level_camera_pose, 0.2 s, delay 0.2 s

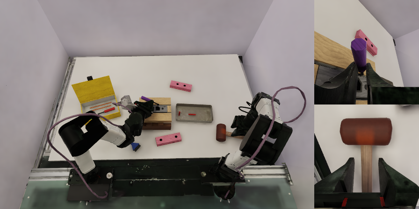R 382 877 380, -2 100 -9, 20 9 98, 45. L -42 816 509, 17 7 98, 62 -79 -5, 15. Camera 944, 0 85 52, 100 0 0
R596719345498600491520509598045 L489704377517507598562421495015

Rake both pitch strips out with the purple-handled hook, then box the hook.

R596719345498600491520509598046 L490699377512507599564423498000
